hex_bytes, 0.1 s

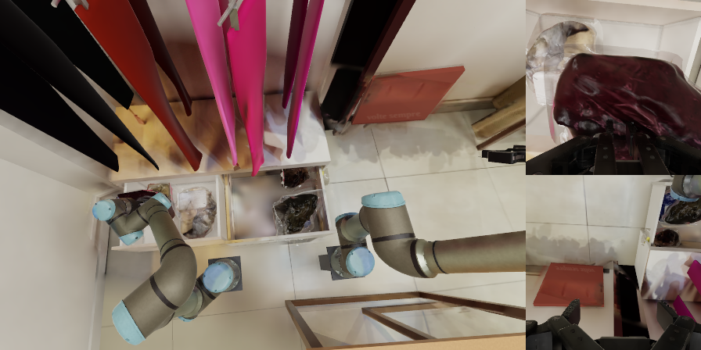R 660 661 294, -4 88 48, -99 2 -14, 88. L -595 1229 265, -5 96 28, -99 0 -16, 18. Camera 1764, 0 95 32, 100 0 0

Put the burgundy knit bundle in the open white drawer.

80080080080080080000079B6E78028038167FCFFF
